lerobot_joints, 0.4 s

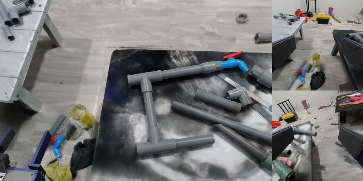R joints -138 79 123 -145 45 35 3, 386 -397 137, 93 -1 -36, -12 -95 -28, 86. L joints -43 -89 108 -145 31 33 -21, 386 394 132, 93 -1 -37, 0 -100 1, 86. Camera 295 74 661, 39 13 -91, 11 -99 -9
{"right_j1.pos": -137.7, "right_j2.pos": 78.8, "right_j3.pos": 122.8, "right_j4.pos": -144.5, "right_j5.pos": 45.4, "right_j6.pos": 34.8, "right_j7.pos": 3.4, "right_grip.pos": 100, "left_j1.pos": -43.2, "left_j2.pos": -88.9, "left_j3.pos": 108.5, "left_j4.pos": -145.4, "left_j5.pos": 31.5, "left_j6.pos": 32.9, "left_j7.pos": -20.7, "left_grip.pos": 100}

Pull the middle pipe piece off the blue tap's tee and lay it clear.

{"right_j1.pos": -125.0, "right_j2.pos": 82.0, "right_j3.pos": 118.0, "right_j4.pos": -146.0, "right_j5.pos": 36.8, "right_j6.pos": 53.1, "right_j7.pos": 1.8, "right_grip.pos": 61, "left_j1.pos": -50.4, "left_j2.pos": -85.3, "left_j3.pos": 111.4, "left_j4.pos": -143.7, "left_j5.pos": 29.8, "left_j6.pos": 39.6, "left_j7.pos": -19.7, "left_grip.pos": 63}
